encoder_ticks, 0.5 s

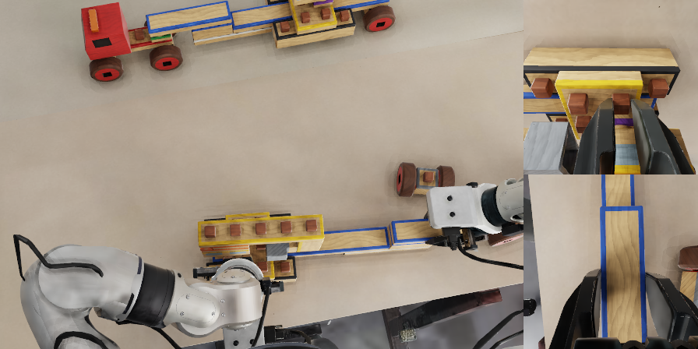R joints -87 -86 118 24 56 -30 64, 253 -241 63, 1 50 -86, 100 -2 1, 31. L joints -108 43 -106 -43 16 23 -66, 218 32 64, 31 -2 -95, 4 100 0, 13. Camera 70 17 929, 31 -3 -95, -10 -100 0
1056,1069,3388,2325,2690,1705,2774,31,817,2533,838,1553,2233,2314,1301,13

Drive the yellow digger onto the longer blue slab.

1056,1069,3388,2324,2689,1705,2774,0,818,2431,879,1605,2208,2354,1288,0
